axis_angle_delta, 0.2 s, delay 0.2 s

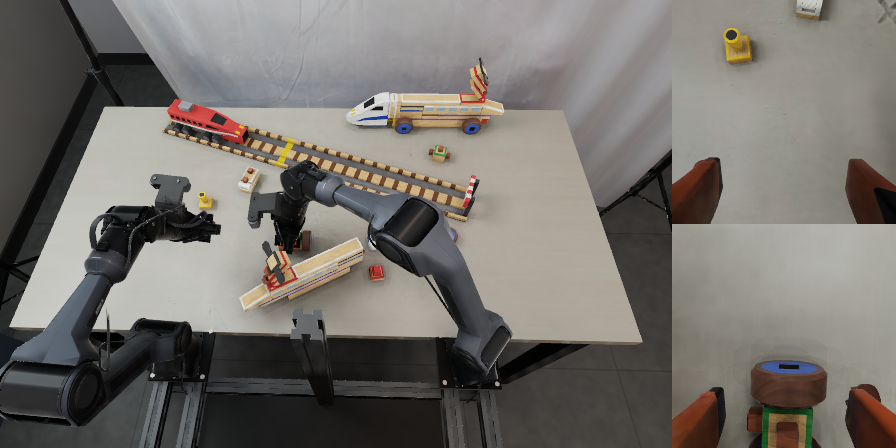R 268 99 62, -1 25 -97, 100 2 -1, 71. L 230 277 162, 49 -5 -87, -11 -99 -1, 70. Camera -192 -49 903, 50 3 -86, 3 -100 -2

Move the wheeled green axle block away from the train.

right position: 0.1 0.5 -2.2; rotation: 0.03 -0.39 -0.92 1.0; gripper: 7.2
left position: 0.0 0.0 0.0; gripper: 7.2
